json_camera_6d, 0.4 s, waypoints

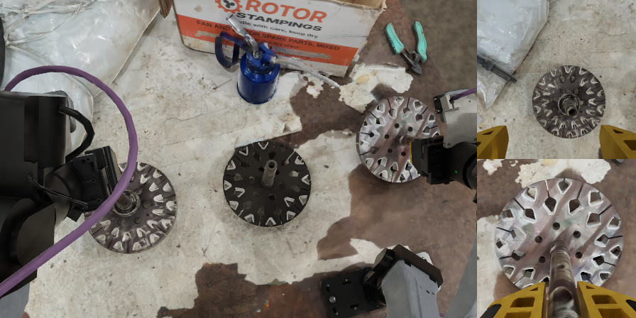R 305 -21 714, -16 -28 95, 98 -18 12, 17. L -203 17 542, -13 -16 98, 98 -20 10, 59. Camera 801, 0 -29 -96
{"right": {"position": [0.305, -0.021, 0.714], "rotation": [-0.137, -0.944, -0.301, 0.977, -0.178, 0.116], "gripper": 0.017}, "left": {"position": [-0.203, 0.017, 0.542], "rotation": [-0.177, -0.967, -0.182, 0.975, -0.197, 0.100], "gripper": 0.059}}

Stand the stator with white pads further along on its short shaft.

{"right": {"position": [0.307, -0.021, 0.717], "rotation": [-0.124, -0.952, -0.280, 0.981, -0.161, 0.113], "gripper": 0.013}, "left": {"position": [-0.221, 0.020, 0.546], "rotation": [-0.126, -0.982, -0.144, 0.989, -0.135, 0.058], "gripper": 0.060}}
